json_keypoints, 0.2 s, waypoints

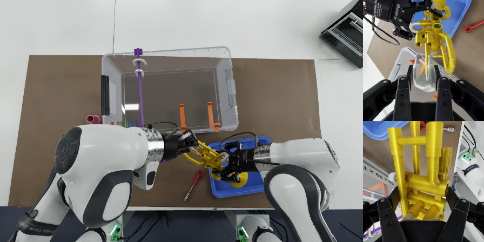R 389 -133 234, -14 65 -75, -90 24 38, 76. L 452 -30 357, 2 -60 -80, -54 67 -51, 35. Camera 460 4 891, 13 -1 -99, 1 -100 1
{"right": {"points": [405.8, -211.4, 323.5, 432.3, -144.8, 215.9, 346.0, -121.7, 252.2]}, "left": {"points": [450.4, 41.6, 453.0, 437.4, -11.4, 342.6, 467.0, -48.6, 370.9]}}

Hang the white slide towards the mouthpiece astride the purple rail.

{"right": {"points": [407.9, -210.0, 323.0, 415.8, -138.2, 223.1, 365.6, -124.9, 244.5]}, "left": {"points": [457.5, 47.8, 462.2, 455.7, -14.8, 359.4, 466.2, -28.5, 369.5]}}
